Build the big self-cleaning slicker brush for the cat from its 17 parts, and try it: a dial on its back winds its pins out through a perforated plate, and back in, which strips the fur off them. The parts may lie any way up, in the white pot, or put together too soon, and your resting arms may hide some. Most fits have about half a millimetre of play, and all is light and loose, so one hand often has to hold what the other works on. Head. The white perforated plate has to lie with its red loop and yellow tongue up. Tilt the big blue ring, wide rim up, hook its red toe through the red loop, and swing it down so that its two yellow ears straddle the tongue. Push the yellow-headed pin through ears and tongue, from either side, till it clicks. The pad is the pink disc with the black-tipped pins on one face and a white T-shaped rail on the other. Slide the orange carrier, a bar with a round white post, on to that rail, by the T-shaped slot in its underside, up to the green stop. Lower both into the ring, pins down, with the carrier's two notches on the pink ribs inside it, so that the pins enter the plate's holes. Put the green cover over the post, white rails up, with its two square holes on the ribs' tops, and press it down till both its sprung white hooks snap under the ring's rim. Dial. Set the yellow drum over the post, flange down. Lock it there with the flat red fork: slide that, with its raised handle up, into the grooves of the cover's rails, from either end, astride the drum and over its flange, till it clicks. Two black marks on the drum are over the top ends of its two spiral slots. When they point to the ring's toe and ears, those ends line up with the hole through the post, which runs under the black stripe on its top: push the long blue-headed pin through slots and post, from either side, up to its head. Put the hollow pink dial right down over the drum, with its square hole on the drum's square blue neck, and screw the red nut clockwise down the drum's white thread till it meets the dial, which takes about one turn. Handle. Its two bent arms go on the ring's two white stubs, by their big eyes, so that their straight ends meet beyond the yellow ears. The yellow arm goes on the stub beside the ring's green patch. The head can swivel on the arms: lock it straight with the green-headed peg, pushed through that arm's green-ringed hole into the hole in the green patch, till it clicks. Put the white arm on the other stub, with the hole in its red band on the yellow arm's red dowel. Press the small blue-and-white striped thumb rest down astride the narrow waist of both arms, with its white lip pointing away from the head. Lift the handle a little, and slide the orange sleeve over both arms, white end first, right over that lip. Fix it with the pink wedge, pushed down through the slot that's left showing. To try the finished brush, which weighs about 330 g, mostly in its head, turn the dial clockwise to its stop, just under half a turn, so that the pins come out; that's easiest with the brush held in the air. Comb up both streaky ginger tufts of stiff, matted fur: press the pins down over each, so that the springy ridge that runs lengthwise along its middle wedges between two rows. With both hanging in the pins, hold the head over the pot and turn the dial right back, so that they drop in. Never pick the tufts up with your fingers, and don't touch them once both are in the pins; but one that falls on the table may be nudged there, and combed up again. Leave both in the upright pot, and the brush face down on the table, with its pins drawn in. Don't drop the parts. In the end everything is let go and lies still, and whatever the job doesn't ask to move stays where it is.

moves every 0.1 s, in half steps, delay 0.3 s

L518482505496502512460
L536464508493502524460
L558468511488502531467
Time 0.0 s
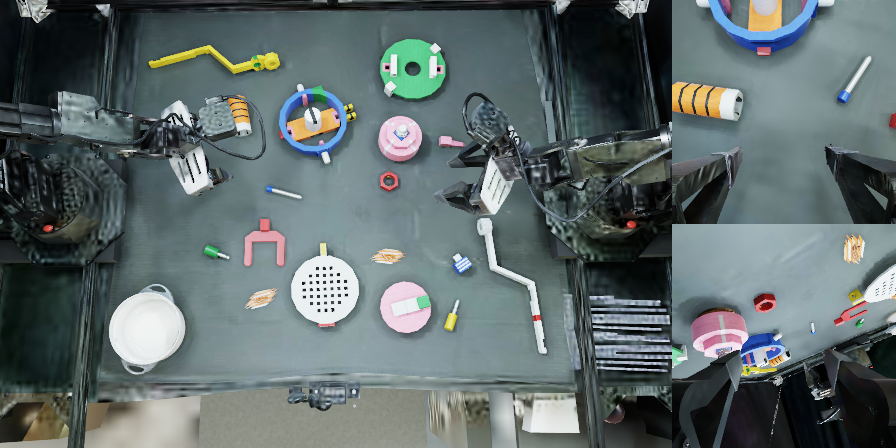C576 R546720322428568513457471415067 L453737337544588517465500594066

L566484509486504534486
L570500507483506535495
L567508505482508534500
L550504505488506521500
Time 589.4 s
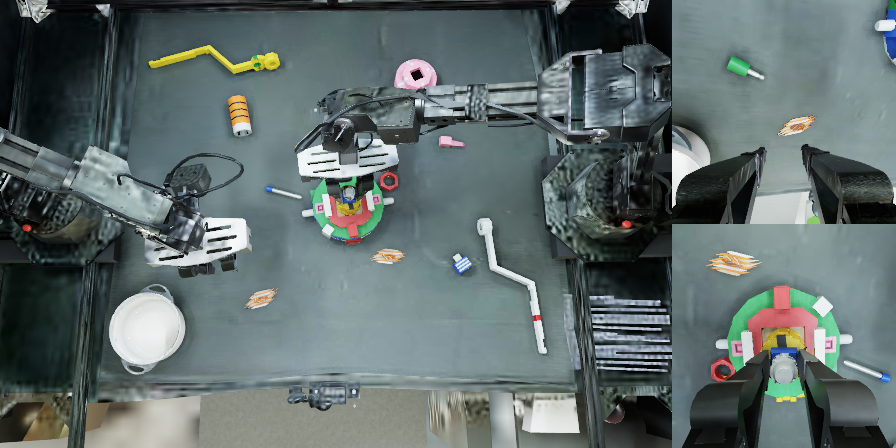C576 R509728316503598480401501488022 L459722286521597490404519479027

R505510506 L492524540489456502500
R505510506 L492526543491458503500
R506510509 L492526543491456503500
R505510506 L493526541491456503500
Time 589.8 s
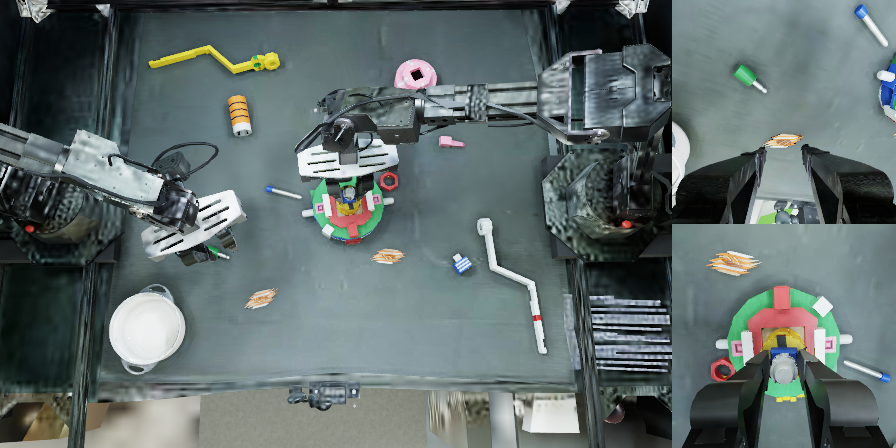C576 R509728316503598480401501488022 L459723292526596490414518452027

R505510506 L493530541489456505500
R507510507 L495530545488456504500
R505508506 L496532548488456504500
R505510506 L501532552489456502500
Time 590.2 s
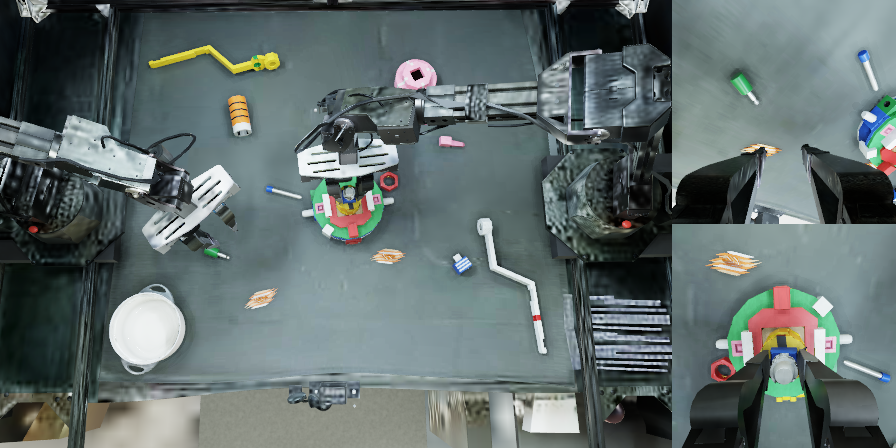C576 R509728316503598480401501488022 L459724299530595491430515430027

R507510507 L503536556489456502500
R507510507 L510544560488456504500
R505510506 L516548565487456505500
R505510506 L522554559488464506500
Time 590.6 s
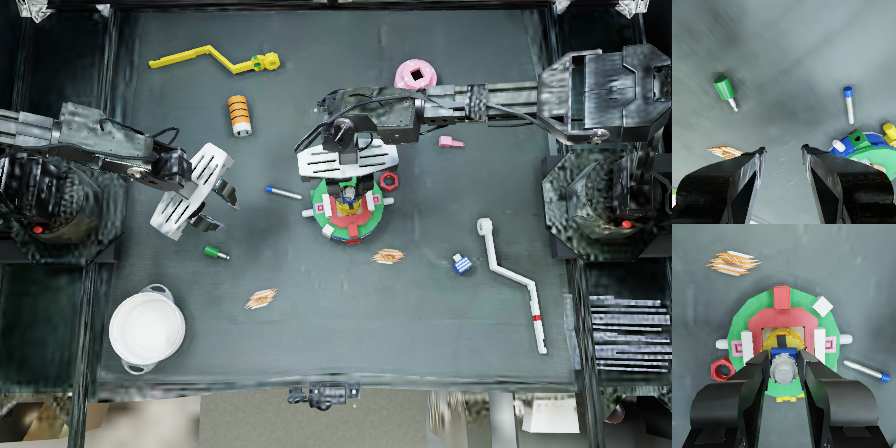C576 R509728316503598480401501488022 L461726309535593492451511413027

R506510509 L521552546490474508500
R506510509 L522542532494484505500
R505508506 L523536523497490505500
R507510507 L522532518498496506500
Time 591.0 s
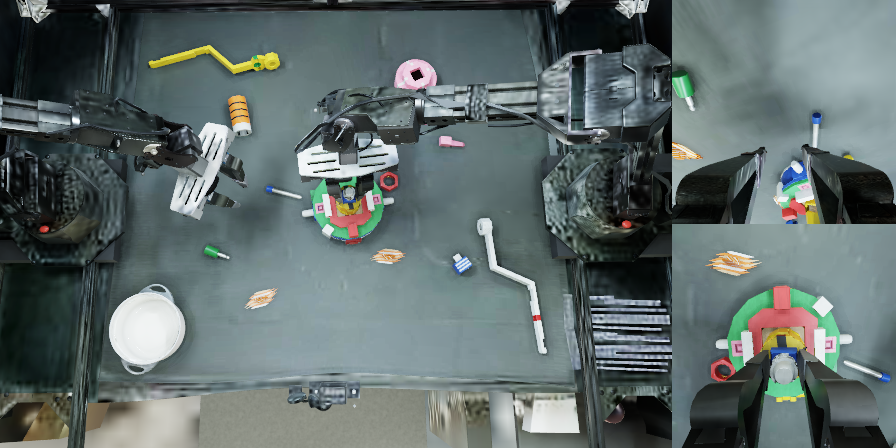C576 R509728316503598480401501488022 L465733319536593494472505404027

R507510507 L520530514498498506500
R505510506 L510526510498500506500
R507510507 L509524508
R506510509 L509522508
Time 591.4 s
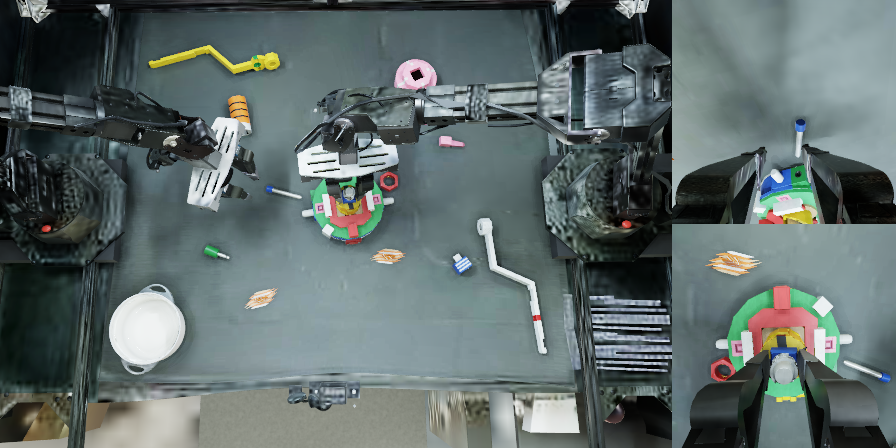C576 R509728316503598480401501488022 L469736323535593494476503403027

R506508509 L510522507
R504508508 L508522506
R504510508 L507522507
R507510507 L507522507
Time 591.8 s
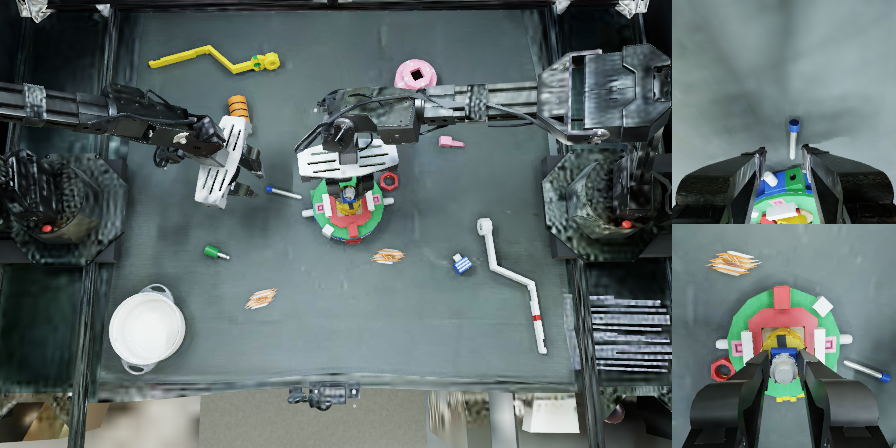C576 R509728316503598480401501488022 L471738324535594494476503403027

R507510507 L505520506
R506510509 L504518505
R506510509 L499518502
R506510509 L499516502
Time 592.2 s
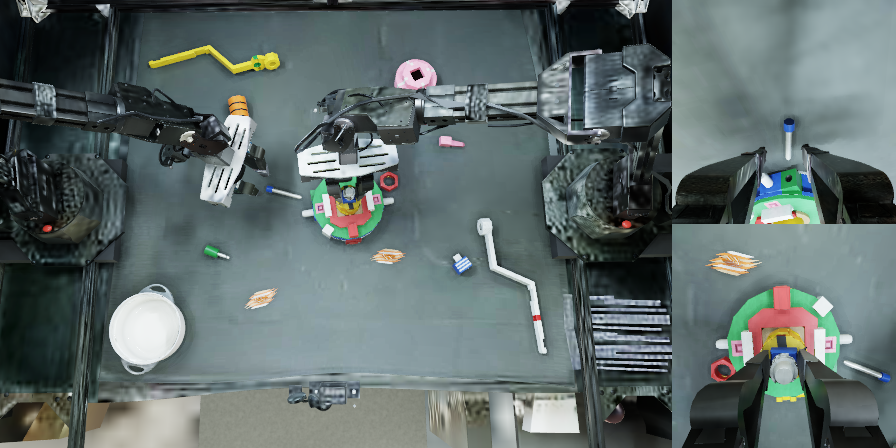C576 R509728316503598480401501488022 L472739325535594494476503403027

R507508507 L499514502
R507510507 L499514502
R505510506 L497514501
R507510507 L497514501
R505510506 L497514501
R506510509 L497514501
R507510507 L497514501
R507510507 L499514502
R505510506 L497512501
R507510507 L497510501
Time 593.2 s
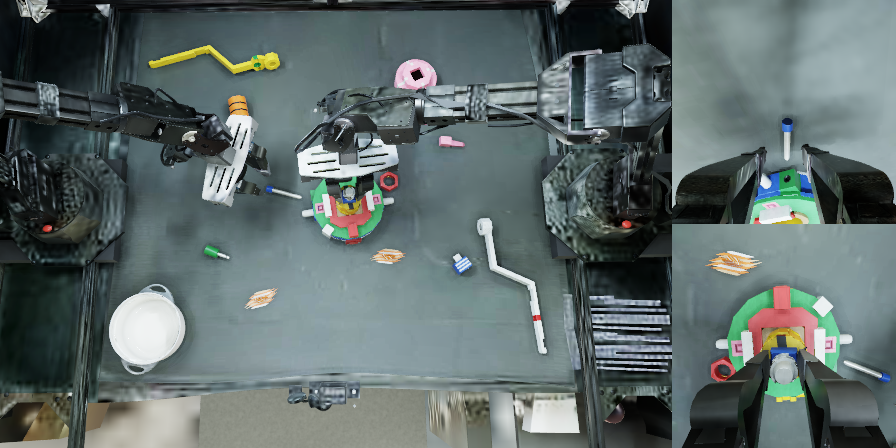C576 R509728316503598480401501488022 L472739325534594494476503403027

R507508507 L499510502
R507510507 L497508501
R504510508 L497510501
R507510507 L497510501
R507510507 L499510502
R506510509 L499508502
R507510507 L497508501
R507510507 L499510502
R507508507 L499510502
R504510508 L497510501
R506510509 L497510501
R506510509 L497508501
R507508507 L499516502
R507508507 L502522501
R507510507 L502526501
R506510509 L502526501498498503500
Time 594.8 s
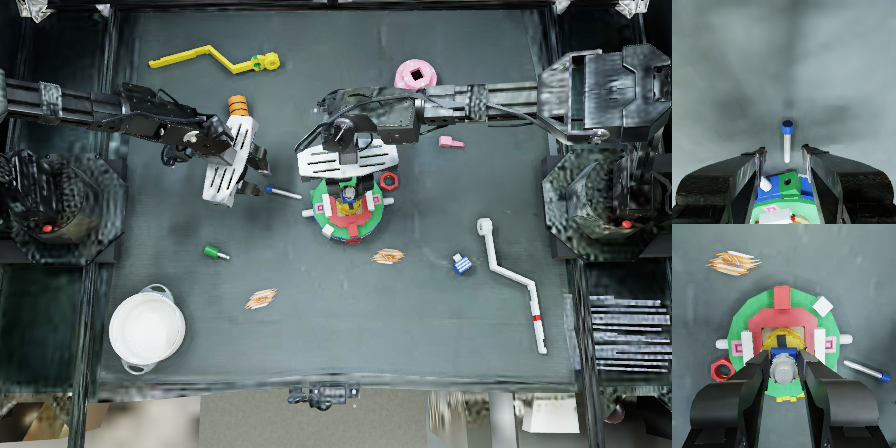C576 R509728316503598480401501488022 L472740325534594494476503403027

R505510506 L502528501
R505510506 L501528503
R506510509 L502526504
R507510507 L501524503500500500500
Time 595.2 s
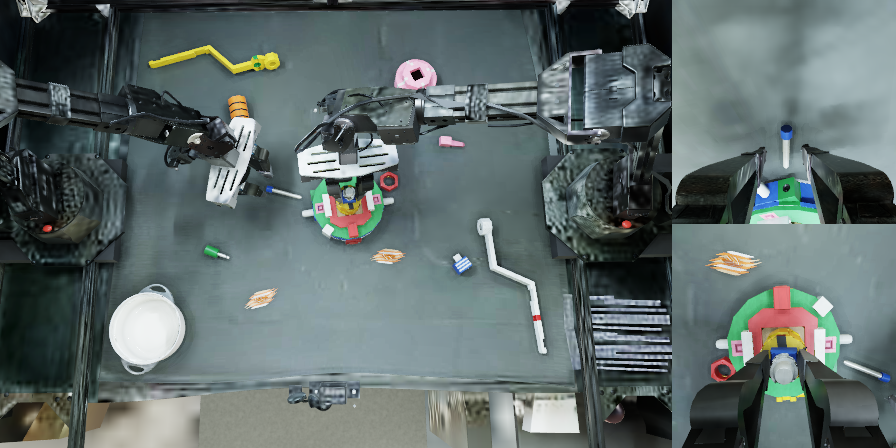C576 R509728316503598480401501488022 L473743325534594494477502403027

R506510509 L501522503
R507508507 L497522501
R507510507 L493524500
R506510509 L493524500
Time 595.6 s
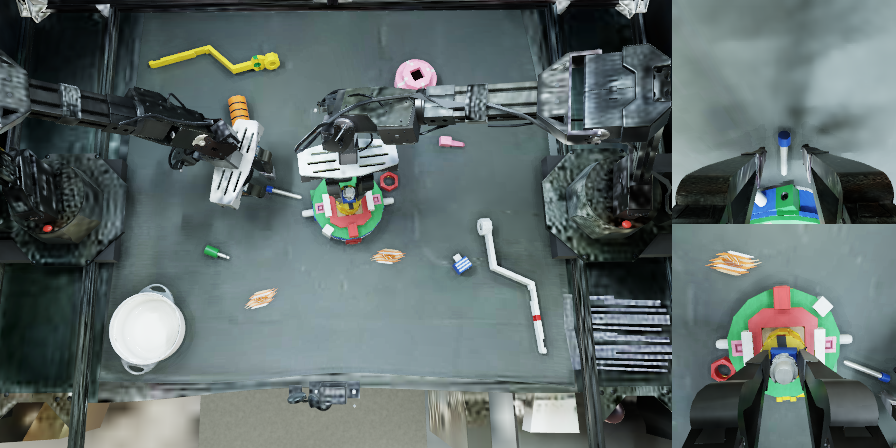C576 R509728316503598480401501488022 L475745326535593494477503403027

R506510509 L491520499
R507510507 L488518499
R507510507 L489516498
R505510506 L490514500
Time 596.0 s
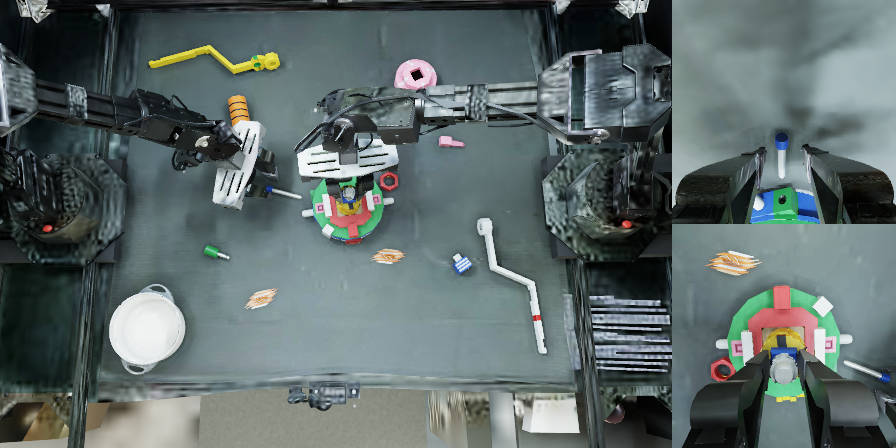C576 R509728316503598480401501488022 L475747326535593494477503403027

R507510507 L491514499
R507510507 L489514498
R504510508 L491514499
R506510509 L489512498
R507510507 L489514498
R505510506 L489512498
R507510507 L489514498
R507510507 L490514500
R505510506 L490514500
R506510509 L488514499
R507510507 L491512499
R507510507 L491512499
R507510507 L491512499
R507510507 L489514498
R505510506 L489512498
R506510509 L489512498
R506510509 L489514498
R506510509 L491512499
R505510506 L490512500
R505508506 L489512498
R505510506 L491512499
R507508507 L488514499
R505508506 L485518497498498506500
R505510506 L485520497498498506500
R507510507 L482522497498498506500
R507510507 L481522496497500508500
R505510506 L479522495497500508500
R505510506 L479522495500500507500
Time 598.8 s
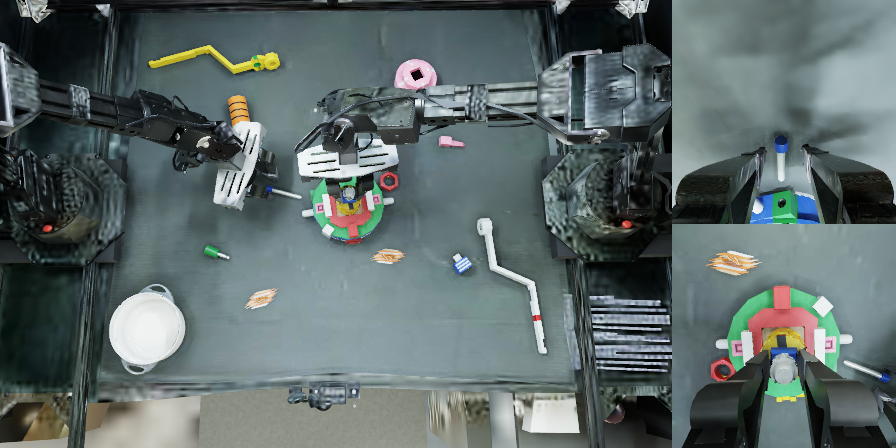C576 R509728316503598480401501488022 L475748326535593494477503403027

R507510507 L483518496498500506500
R507510507 L485516497498500506500
R507510507 L485516494498500506500
R507510507 L485516497
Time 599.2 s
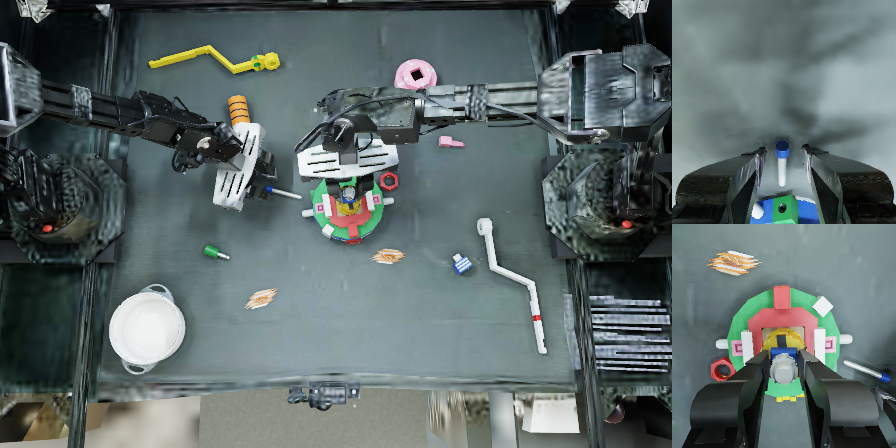C576 R509728316503598480401501488022 L475748326535594494477502403027

R505510506 L485516497
R505510506 L485516497
R507510507 L485516497
R507510507 L485516497
R506510509 L486514495
R507510507 L485516497
R507510507 L485516494498500506500
R505510506 L485516497
R504510508 L487514498
R504508508 L485514497
R507508507 L485516497
R507508507 L486514495
R506510509 L486516495
R507510507 L485516497
R504510508 L483516496
R505510506 L485514497
R507510507 L485516497498500506500
R506508509 L486514495
R505510506 L486514495
R505508506 L486514495
R505510506 L485516497
R507510507 L485514497
R507508507 L487514498
R505510506 L487514498
R507510507 L485514497499500504473
R507510507 L486514495499500504473
R507508507 L488514496499500504485
R505510506 L487514498498500506491
R505510506 L487514498499502504491
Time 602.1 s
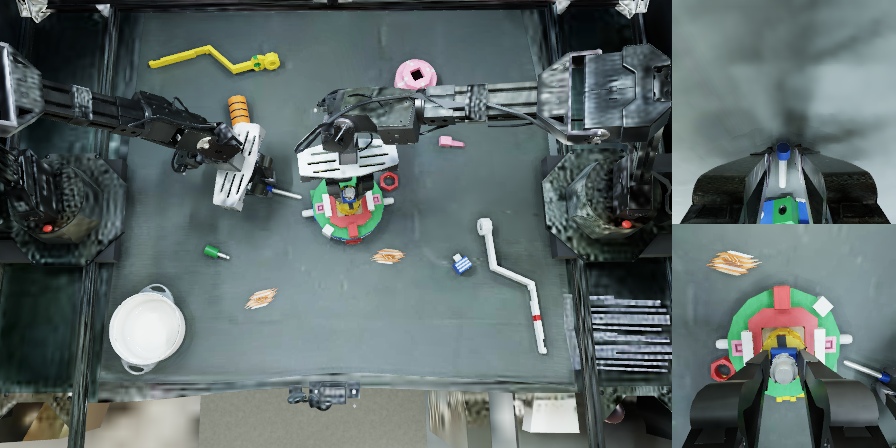C576 R509728316503598480401501488022 L474749326535594494478502402010

R505508506 L488514496499500504491
R507510507 L487514498
R504510508 L485514497
R507510507 L488514496
R505510506 L487514498
R504510508 L486514495
R507510507 L486514495
R504510508 L488514496
R507510507 L487514498
R507508507 L485514497
R507510507 L486514495
R505510506 L485494497
R507510507 L484474499
R507510507 L463446479
R507510507 L448424466
R507510507 L436426441503514499491
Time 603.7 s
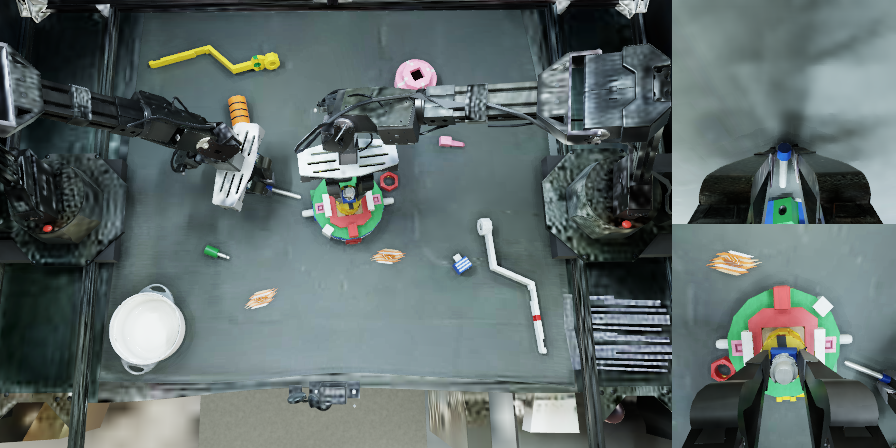C576 R509728316503598480401501488022 L473747325533594494478501402010

R505510506 L434434420504528501491
R504508508 L445452418508538503491
R507510507 L455468425509544504491
R505510506 L468480434511546505491
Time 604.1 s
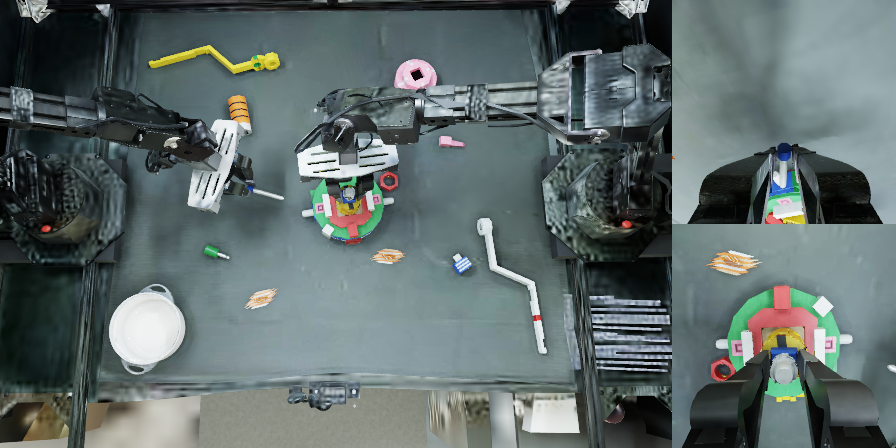C576 R509728316503598480401501488022 L465733318535594493473503404010

R505510506 L474486439511546505491
R507510507 L483488444512548504491
R505510506 L492486448512548501491
R507510507 L500484451510548500491
